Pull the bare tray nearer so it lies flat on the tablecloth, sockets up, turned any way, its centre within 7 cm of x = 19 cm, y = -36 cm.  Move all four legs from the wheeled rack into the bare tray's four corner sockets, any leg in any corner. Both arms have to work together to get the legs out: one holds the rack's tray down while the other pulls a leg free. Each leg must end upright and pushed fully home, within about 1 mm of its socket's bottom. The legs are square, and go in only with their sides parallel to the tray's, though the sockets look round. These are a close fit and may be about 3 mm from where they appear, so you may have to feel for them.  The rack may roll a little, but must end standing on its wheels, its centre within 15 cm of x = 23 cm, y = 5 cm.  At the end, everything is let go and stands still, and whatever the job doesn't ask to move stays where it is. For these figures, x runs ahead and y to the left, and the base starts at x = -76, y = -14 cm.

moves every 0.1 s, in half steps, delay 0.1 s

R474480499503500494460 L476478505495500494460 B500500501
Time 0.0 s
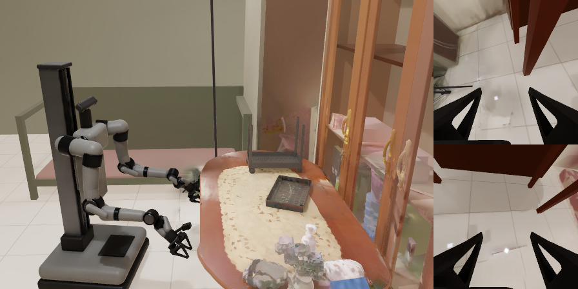C520 R466772633573565480491480402090e347720656 L479775776574567507489522403089e359720777

R447458498507498487460 L451456513491500489460
R413444491508498483465 L420442525486500485460
R392448489510498483486 L401442531484502486460
R385446498512498483500 L394436523482504484461
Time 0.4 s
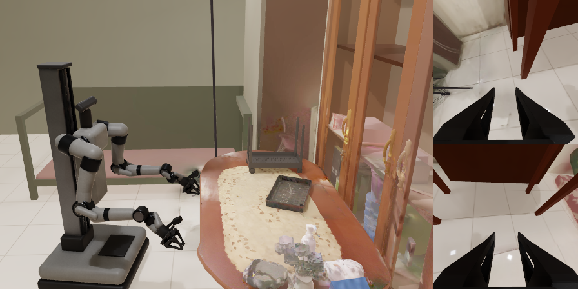C520 R456761631580557482488486402041e335723655 L470763778581558501491515402031e348723780

R390442502512496483500 L396436521482504484477
R398440503512496481500 L404436520482502484500
R404442504512496481500 L409438518484502484500
R429462510509496487500 L435456511489502487500
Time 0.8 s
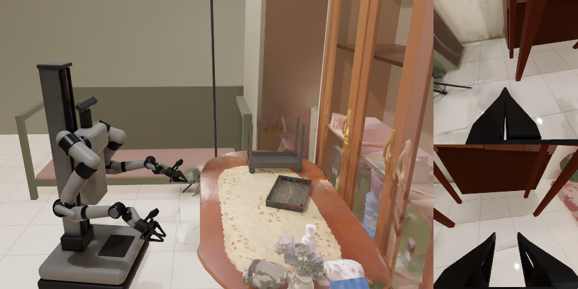C520 R435748629587547487487496401040e312724658 L451748783588547493490505401000e324723782

R455476509505496493500 L456476507491500493500
R481490510504496496500 L482490502494500497500
R494488503 L494492505
R503494506 L500498502
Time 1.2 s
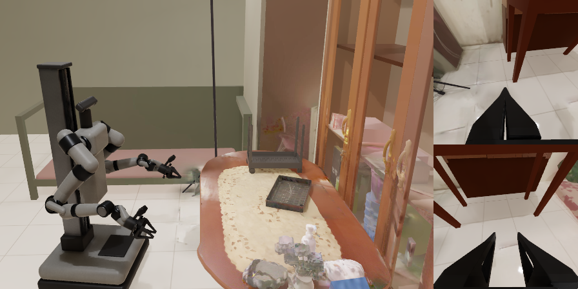C520 R427744629589543488488499401040e303723663 L443743784590543490489500401000e315722780

R503496506 L500496504
R501496506 L500496504
R500496504 L500498504
R500498504
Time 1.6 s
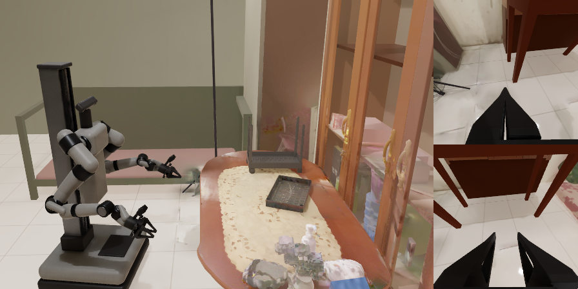C520 R427743629590543489488500401040e302723663 L443743784590543490489500401000e315722780

hold
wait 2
R500486500e502486500 L500486500e500486500
R500472500e502472500 L500472500e502472500
R500460500e502462500 L500460500e502462500
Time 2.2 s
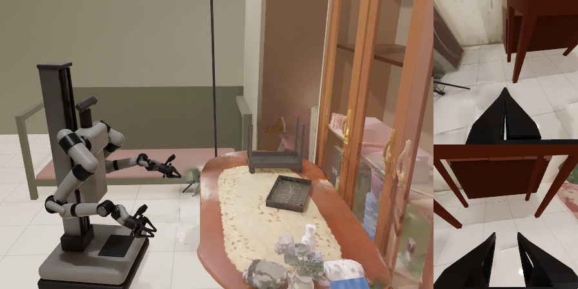C520 R427742630590543490489500401040e302721663 L443741784590543490489500401000e314720780

R500456500e502458500 L500456500e502458500
R500456500e502456500 L500456500e502456500
R500456498e502456500 L500456500e502454500
R500456498e502456500 L500456500e502454500
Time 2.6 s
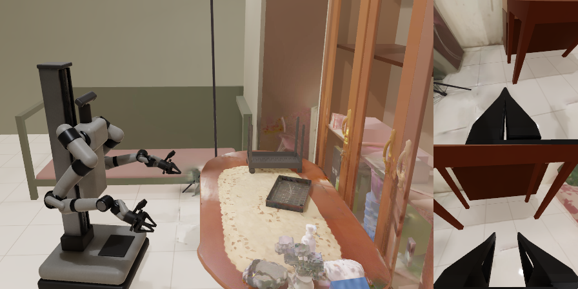C520 R427735630590542490489500401040e302715663 L443734784590542490489500401000e314714780

R500456498e502456498 L500456500e502456500
R500458498e502456498 L500456500e502456500
R500458498e502456498 L500456500e502456500
R500456498e502456500 L500456500e502456502
